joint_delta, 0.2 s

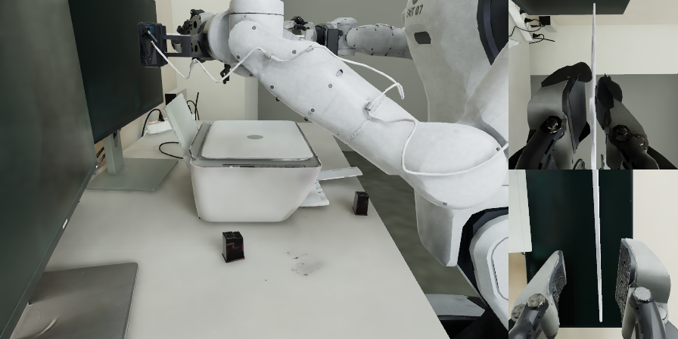R joints -141 -33 143 -137 -110 -5 -19, 377 -254 392, 79 62 0, 1 0 100, 39. L joints 52 -87 -74 -97 -14 31 -32, 564 -20 393, 63 -78 1, 0 1 100, 3. Camera 384 705 393, 5 -93 -36, -100 -6 1

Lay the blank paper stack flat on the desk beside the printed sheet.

R519549466498507513564490 L510492505482513512524497
